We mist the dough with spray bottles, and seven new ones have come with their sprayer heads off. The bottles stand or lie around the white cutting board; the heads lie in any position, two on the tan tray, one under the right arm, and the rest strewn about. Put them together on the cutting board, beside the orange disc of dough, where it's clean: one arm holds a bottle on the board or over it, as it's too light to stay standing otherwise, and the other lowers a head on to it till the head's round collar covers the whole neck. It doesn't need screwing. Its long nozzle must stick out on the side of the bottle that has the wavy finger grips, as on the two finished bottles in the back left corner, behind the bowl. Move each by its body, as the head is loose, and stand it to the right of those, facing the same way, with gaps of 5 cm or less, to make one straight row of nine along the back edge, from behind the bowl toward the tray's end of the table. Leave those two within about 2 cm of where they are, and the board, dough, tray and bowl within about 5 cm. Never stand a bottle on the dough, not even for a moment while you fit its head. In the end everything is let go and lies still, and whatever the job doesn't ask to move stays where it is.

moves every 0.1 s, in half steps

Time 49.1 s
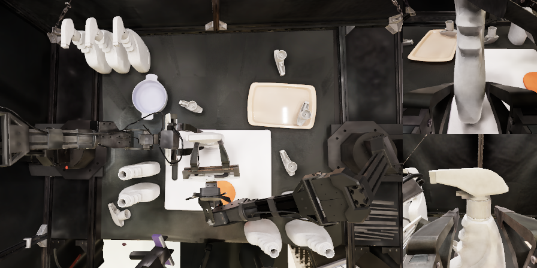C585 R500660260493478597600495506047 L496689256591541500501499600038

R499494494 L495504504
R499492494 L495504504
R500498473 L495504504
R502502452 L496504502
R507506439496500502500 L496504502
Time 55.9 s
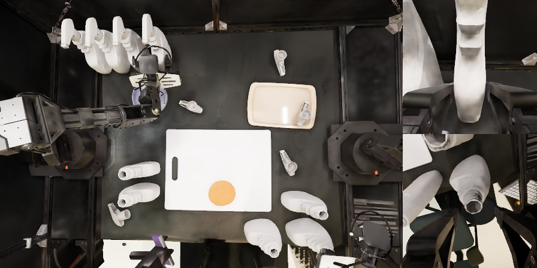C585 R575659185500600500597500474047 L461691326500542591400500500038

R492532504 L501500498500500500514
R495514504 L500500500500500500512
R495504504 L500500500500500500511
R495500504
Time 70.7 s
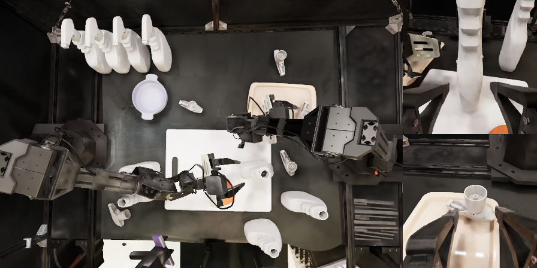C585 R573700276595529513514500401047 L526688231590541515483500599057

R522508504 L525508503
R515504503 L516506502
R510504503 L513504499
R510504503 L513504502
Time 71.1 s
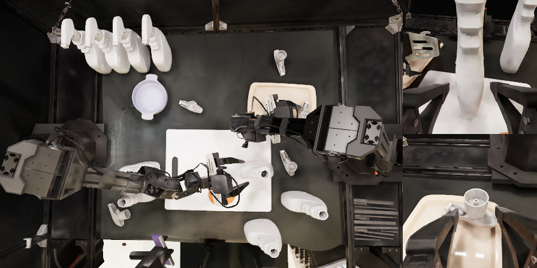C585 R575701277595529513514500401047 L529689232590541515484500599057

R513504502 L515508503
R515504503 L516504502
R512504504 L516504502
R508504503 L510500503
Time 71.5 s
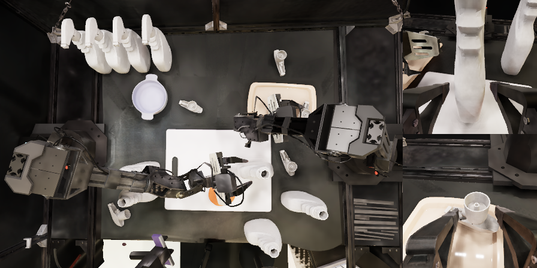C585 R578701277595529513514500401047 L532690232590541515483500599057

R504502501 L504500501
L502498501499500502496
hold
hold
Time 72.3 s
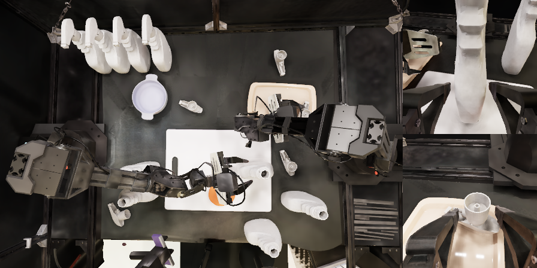C585 R578701277595529513514500401046 L532691232589542515483500599047

R500500500501500498494 L502496501501500498460
L502496501500500500460
L501496498500500500462
L501498498500500500462
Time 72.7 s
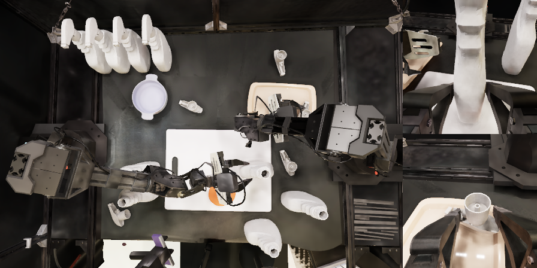C585 R578701277595529513514500401042 L532691232589542515483500599038

L500498497500500500462
R501500498498500499460
R500502500498500499460
R502500501500500500471
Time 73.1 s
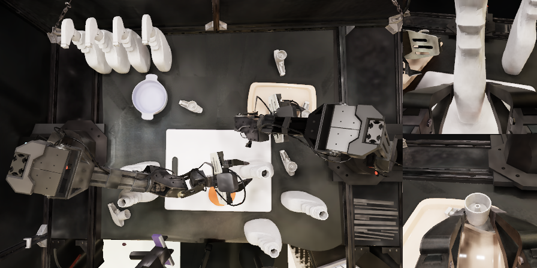C585 R578701277595528513514500401030 L532691233589542515483500599038

R500500500500500500471
R500500500500500500471
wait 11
R500478500
R498458499
R484436495489504512490
R470426490480510520490
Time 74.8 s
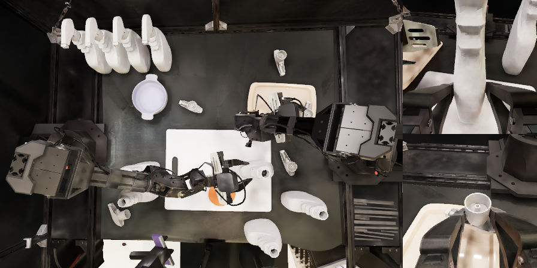C585 R578696277595529512513498401030 L532691233589542515483500599038

R461430486474512528490
R456438486471512533490
R460446483470510535490
R462448485470510535490
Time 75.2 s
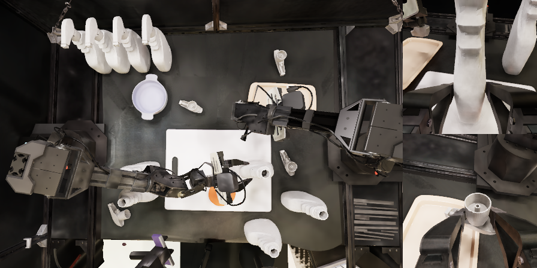C585 R571685273588548498509479403030 L532691233589542515483500599038

R465450484470508538490
R466452485470508538490
R466454485470506538490
R468454487470504538490
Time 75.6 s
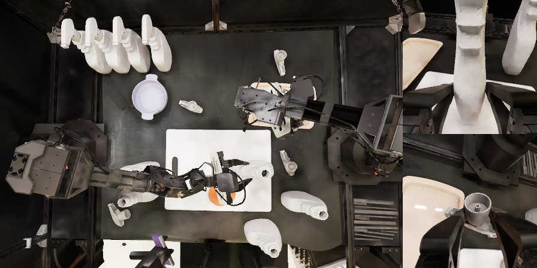C585 R566679271577561485510464407030 L532691233589542515483500599038

R469456485472502539490
R472456484473502540490
R470458483473502540490
R471458486473502540490
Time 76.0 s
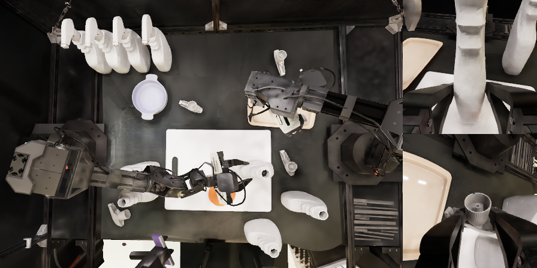C585 R562671267561574470520449416030 L532691233589542515483500599038

R472458484475500541490
R472458484475500541490
R471460482475498541490
R471462482475498541490
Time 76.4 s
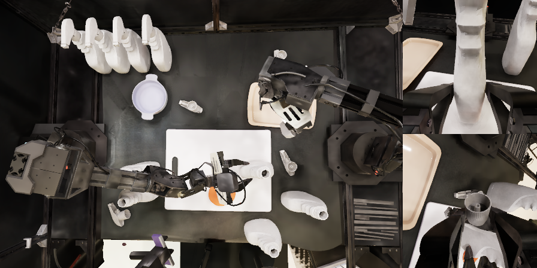C585 R559666265546579459532443425030 L532691233589542515483500599038

R472462480476498544490
R472462480477498542490
R475466477475498541490
R474468474475498541490
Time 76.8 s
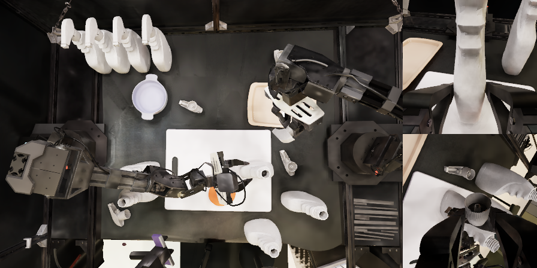C585 R554660260525581446550442436030 L532691232589542515483500599038

R474470474473498540490
R474470474473498540490
R476472472473500540490
R476472472475500538490
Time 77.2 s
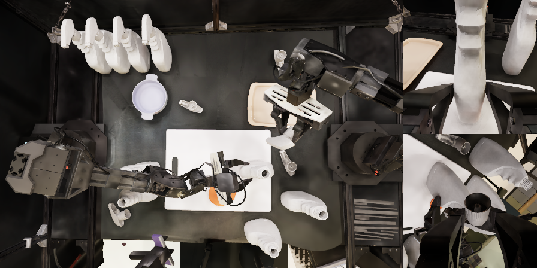C585 R551655256507575434564446446030 L532691232589542515483500599038

R475474470473500540490
R472474470473500540490
R472474470472500539490
R472474470470500538490
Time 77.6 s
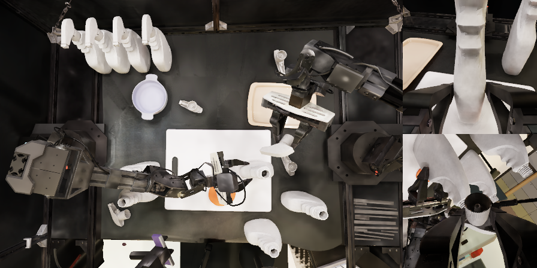C585 R547652251493563423577454455030 L532691232589542515483500599038

R474478471470502538490
R475478470470502538490
R474478471469502537490
R474478471466504537490
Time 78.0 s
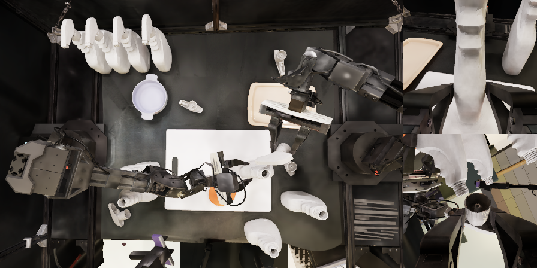C585 R544649246482548414585463462030 L532691232589542515483500599038

R474480471466504537490
R474484474465506534490
R476484475465506531490
R477486474464504533490
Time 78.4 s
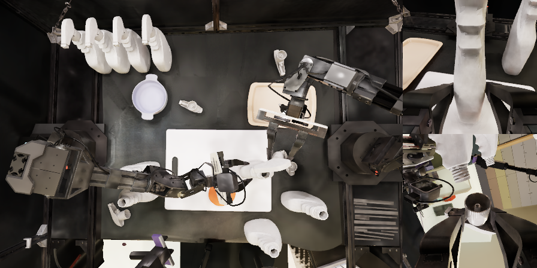C585 R541647241472522407592477467030 L532691232589542515483500599038

R478486472464504533490
R480486470464504533490
R482486470463504530490
R484488471464506529490
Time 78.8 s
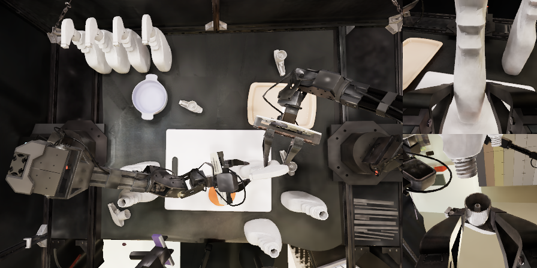C585 R538645236468497405594489468030 L532691232589542515483500599038

R487492481477504518490
R489492485478504516490
R491494486480502518490
R491494481480502518490
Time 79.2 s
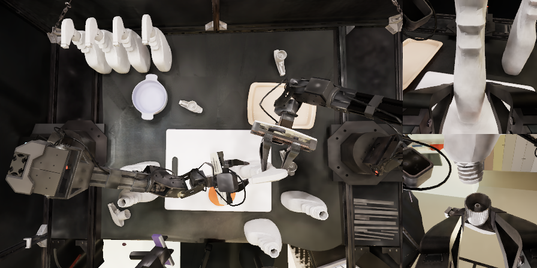C585 R537644233467482407594495467030 L532691232589542515483500599038

R493500483483502513490
R494506488487502511490
R494508491489502509490
R496504495493500507490
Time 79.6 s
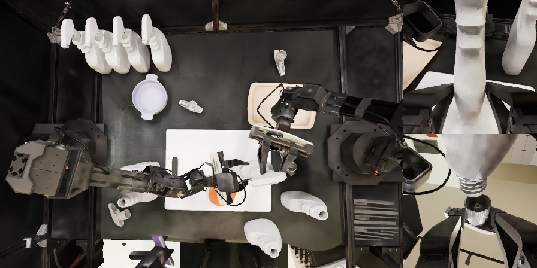C585 R536646231467475409594498467030 L532691232589542515483500599038

R496500495495500504490
R497498498
R497498498
R497498498
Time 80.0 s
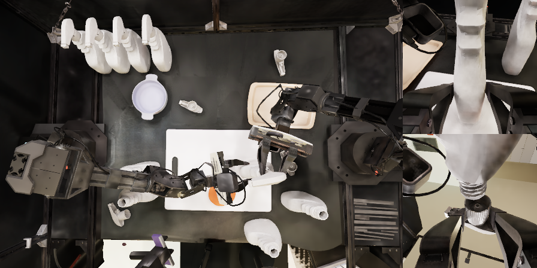C585 R536646231468474409594498467030 L532691232589542515483500599038

R498496496
hold
hold
hold
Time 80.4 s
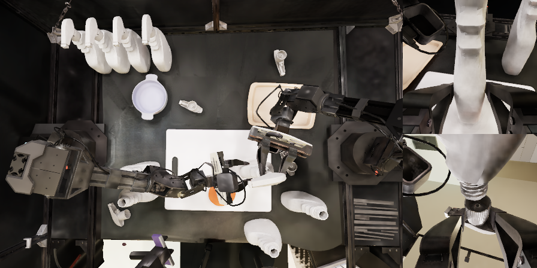C585 R536646231468473409594499467030 L532691232589542515483500599038

hold
R498504503
R497510508499502502490
R496512509
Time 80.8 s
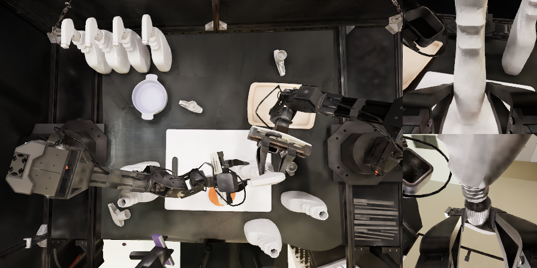C585 R536647231467472410594499466030 L532691232589542515483500599038

R497512510
R499516509501504498490
R499514509
R499516509
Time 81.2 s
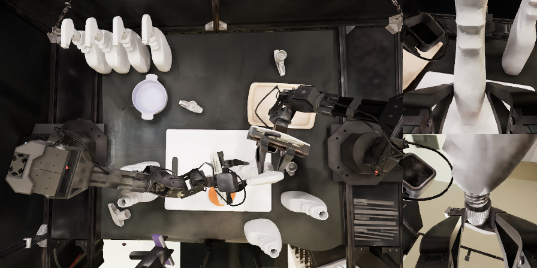C585 R536648232467472410594499466030 L532691232589542515483500599038

R500518507
R501518506
R498518506
R498518506
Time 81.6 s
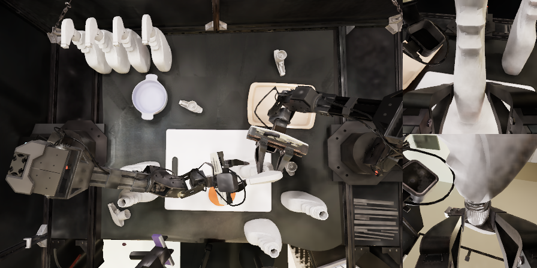C585 R536651232467472410594499466030 L532691232589542515483500599038

R500518507
R501518506
R501518506
R501516506
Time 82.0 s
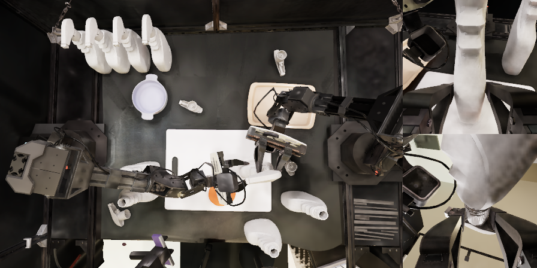C585 R535653232467472410594500465030 L532691232589542515483500599038

R499520504
R500520503
R500518503
R500512503
